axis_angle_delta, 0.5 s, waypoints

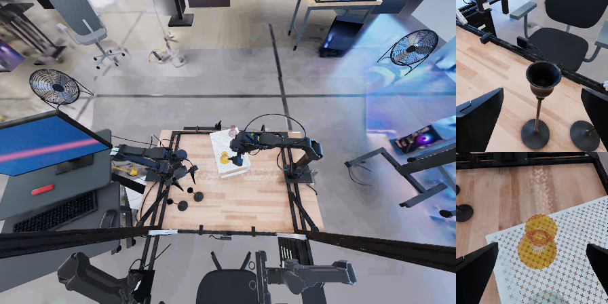R 61 -10 252, 7 71 -70, 99 -10 0, 79. L -139 223 227, -72 -45 -52, -54 84 2, 69. Camera -313 -20 1010, 45 3 -89, 2 -100 -2

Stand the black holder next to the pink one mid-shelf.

right position: 0.0 0.0 0.0; rotation: -0.51 -0.66 -0.55 0.5; gripper: 8.0
left position: -1.9 -1.1 -1.3; rotation: 0.81 0.17 0.56 0.5; gripper: 5.4
